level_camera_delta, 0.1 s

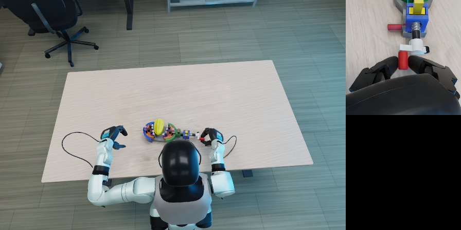R 145 1051 409, -63 77 7, 10 0 99, 13, tips -10 72 124, -9 93 122, -47 42 55. L -263 931 360, 50 87 -1, 2 0 100, 49, tips 13 51 127, 14 109 132, 46 40 54. Camera 1105, -2 88 47, 100 2 0

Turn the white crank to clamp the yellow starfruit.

R502508499499502501487t500500500i500500500 L500500500500500500504t500501500i500500500m500500500
